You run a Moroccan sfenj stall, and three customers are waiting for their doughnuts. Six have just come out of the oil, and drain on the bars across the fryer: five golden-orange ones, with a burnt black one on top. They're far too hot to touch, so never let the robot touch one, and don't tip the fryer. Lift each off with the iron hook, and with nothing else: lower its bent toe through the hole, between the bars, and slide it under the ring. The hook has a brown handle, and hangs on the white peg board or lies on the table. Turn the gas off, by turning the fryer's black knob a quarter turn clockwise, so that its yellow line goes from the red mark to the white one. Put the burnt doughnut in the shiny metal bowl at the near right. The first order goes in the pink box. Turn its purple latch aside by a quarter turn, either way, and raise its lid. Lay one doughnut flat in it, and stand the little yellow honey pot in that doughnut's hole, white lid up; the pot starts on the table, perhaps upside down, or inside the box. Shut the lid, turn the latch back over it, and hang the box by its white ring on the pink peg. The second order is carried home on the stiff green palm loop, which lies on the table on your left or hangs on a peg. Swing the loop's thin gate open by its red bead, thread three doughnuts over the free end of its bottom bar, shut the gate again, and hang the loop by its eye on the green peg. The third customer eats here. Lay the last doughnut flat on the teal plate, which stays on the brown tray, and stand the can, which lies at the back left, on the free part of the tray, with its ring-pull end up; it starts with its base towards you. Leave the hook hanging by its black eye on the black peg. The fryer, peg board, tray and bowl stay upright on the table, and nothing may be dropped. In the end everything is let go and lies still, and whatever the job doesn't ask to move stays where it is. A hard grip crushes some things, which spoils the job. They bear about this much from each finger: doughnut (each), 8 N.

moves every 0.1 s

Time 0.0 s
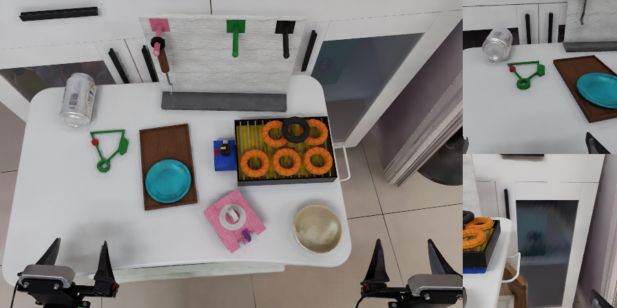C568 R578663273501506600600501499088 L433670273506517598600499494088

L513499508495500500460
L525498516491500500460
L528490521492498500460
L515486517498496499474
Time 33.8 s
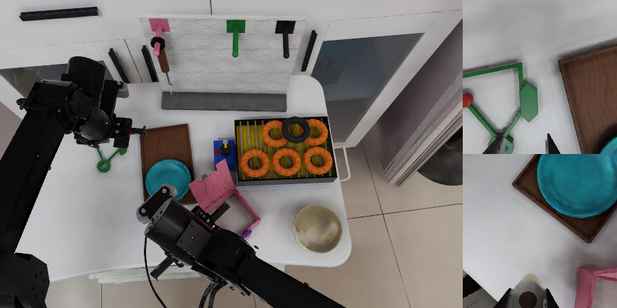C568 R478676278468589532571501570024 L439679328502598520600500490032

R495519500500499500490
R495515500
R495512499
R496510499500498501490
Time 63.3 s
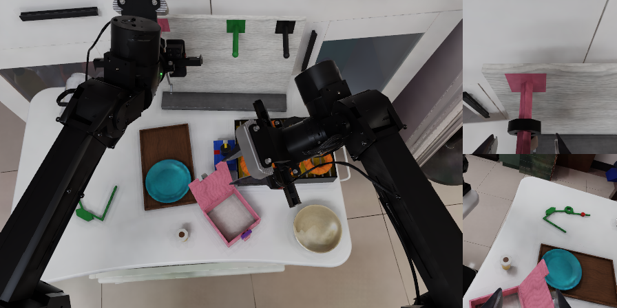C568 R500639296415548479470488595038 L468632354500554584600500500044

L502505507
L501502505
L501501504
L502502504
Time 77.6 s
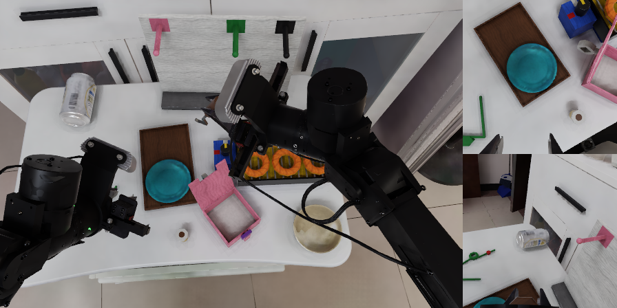C568 R493614314415527545542486589016 L457646288523584549593495464035

R530488523497523503490 L480517501491478498500
R533503520497524502490 L480517501491478498500
R533513517498524503490 L480517501491478498500
R532518515499524503490 L480517501491478498500
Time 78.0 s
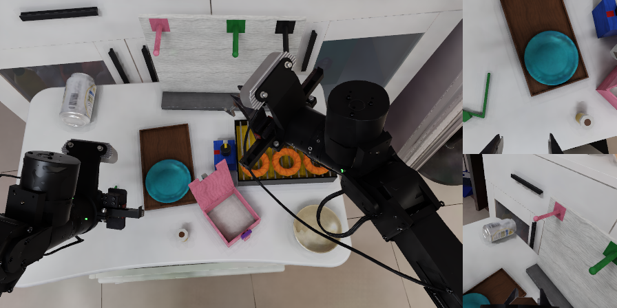C568 R503616319427528562562490578016 L452651289516588545598489486035

R531517513500524504490 L480517501491478498500
R532516512500524504490 L480517500490478499500
R532515512500524504490 L480517500490478499500
R532516512500524504490 L480515500491478499500
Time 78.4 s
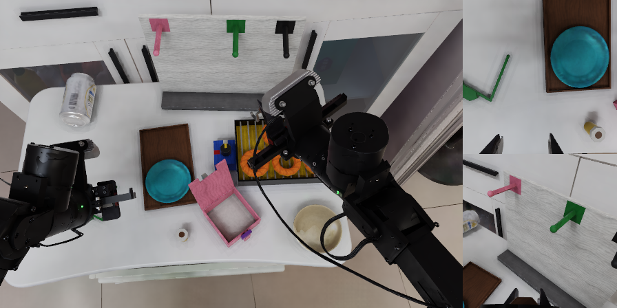C568 R514625321445529578580494559016 L445657289508593537598486513035

R532517511500524504490 L479514500492478499500
R532517510500524504490 L480514500492478499500
R532517509501523504490 L480514500491478498500
R533517509501523504490 L480514500491478498500
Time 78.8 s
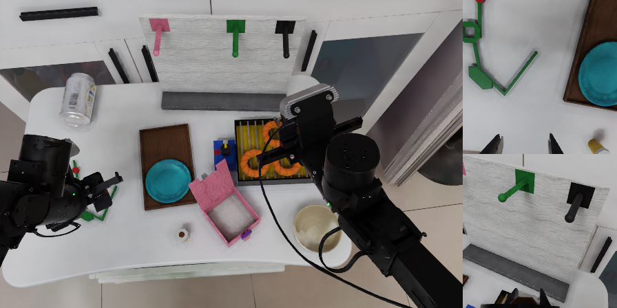C568 R526635324469530590594497534016 L438663290502596527589486543035

R533517509501524504490 L481514499491479498500
R530521508501523504490 L482515499491479499500
R526526507500522503490 L482514499491480499500
R517520505500515502490 L488509498494486500500
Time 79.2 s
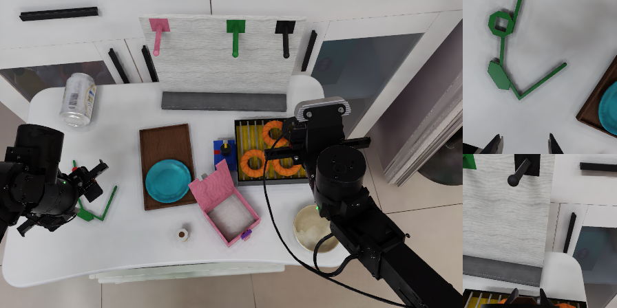C568 R535644326490531595599499511016 L432668290499599517576490564035

R510506503502508502490 L487509497494486499500
R505497503503505502490 L485511498493482499500
R504497503502504501490 L482515498491480499500
R505498502501504501490 L485514498491481499500
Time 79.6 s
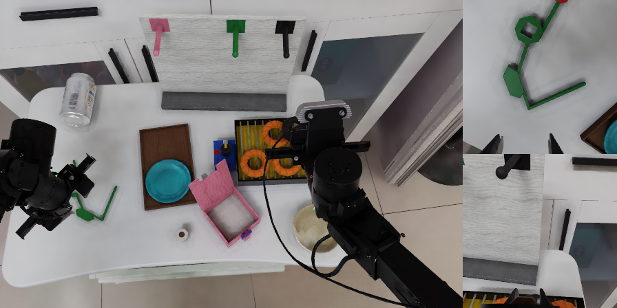C568 R535645326492530595600500508016 L427672291499600509561494579035

R504498502501504501490 L489509497494486499500
R504498502501503500490 L492509496495490499500
R503498502 L494509496496492500500
R502498501 L495510497496493500500
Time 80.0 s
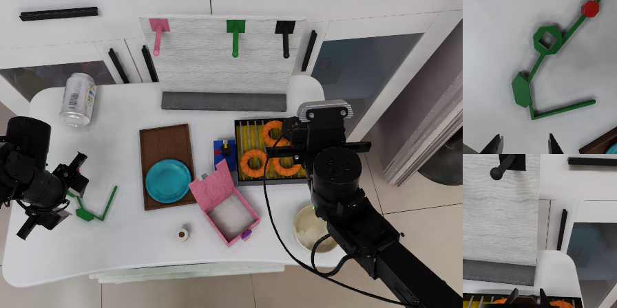C568 R536645326494530595600501506016 L424675291500600504551497586035

L495509497496494501500
L495509497497494501500
L495509497497494501500
L495508497497495501500
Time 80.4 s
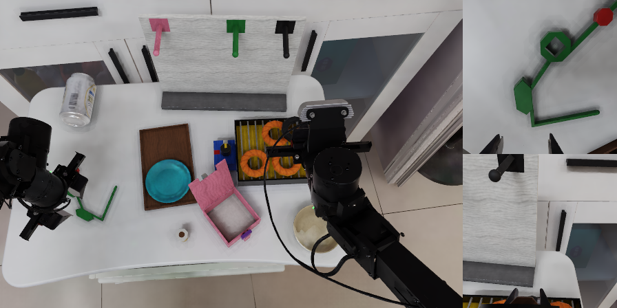C568 R536645326494529595600501506016 L423678291500600502545498589035

L496506497497497501500
L498503497
L498502497
L498501496
L498501496
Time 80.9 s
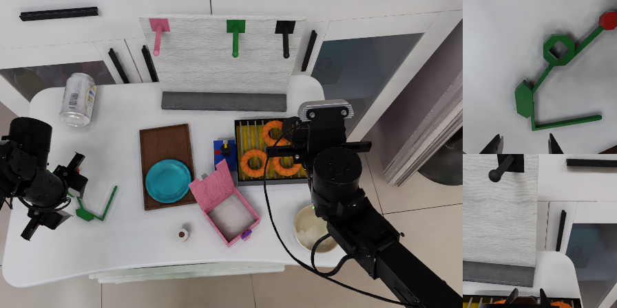C568 R536645326494529595600501506016 L423679291500600501544499590035

L498501497
L498501497
L499501498
hold
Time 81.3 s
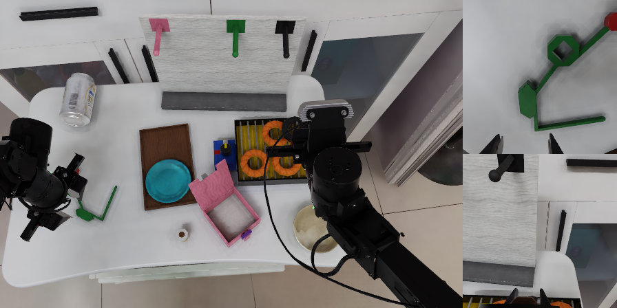C568 R536645326494529595600501506016 L423679290500600500544501590035

hold
hold
R500505500501501500490
R500509501
R500519501
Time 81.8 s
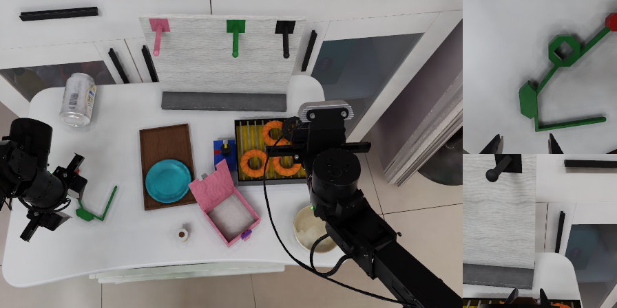C568 R537646327495528596600501505016 L423679290499600499544501590035

R499526500
R499521501
R500512502
R500504507
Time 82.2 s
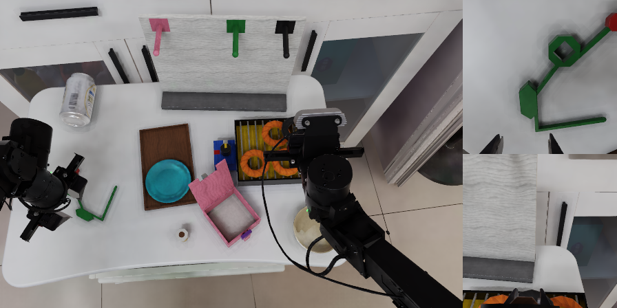C568 R536652328496528596600501504016 L423679290499600499544501590035

R499503511
R499502513
R498501513
R499495508
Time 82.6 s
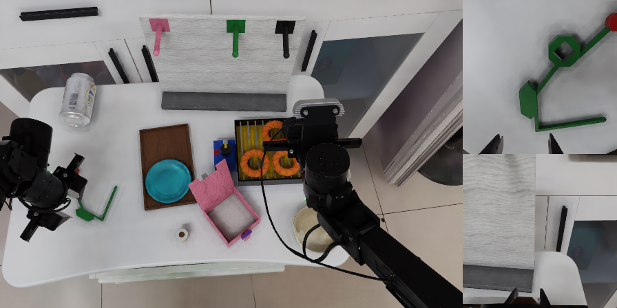C568 R536652333496528596600501504016 L423679290499600499544501590035

R499490503
R499481491506499500490
R500474480513499500490
R501472476515500501490
